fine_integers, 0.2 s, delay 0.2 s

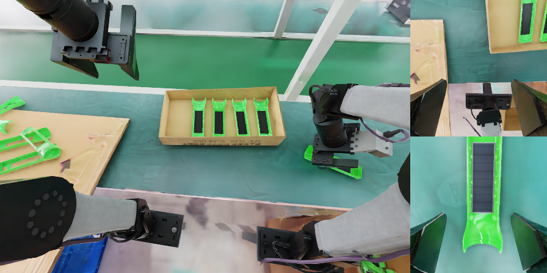R 275 -319 35, -15 -62 -77, -96 28 -4, 86. L 277 258 312, 44 1 -90, 3 -100 0, 87. Camera 23 28 549, 46 8 -88, 13 -99 -2
27521,-31851,3497,15120,-20502,5904,8551,27699,25842,31172,-30509,-379,-7139,8700

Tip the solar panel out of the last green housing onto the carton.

26905,-31720,2234,15184,-20155,5315,8544,27685,25832,31183,-30510,-375,-7142,8700
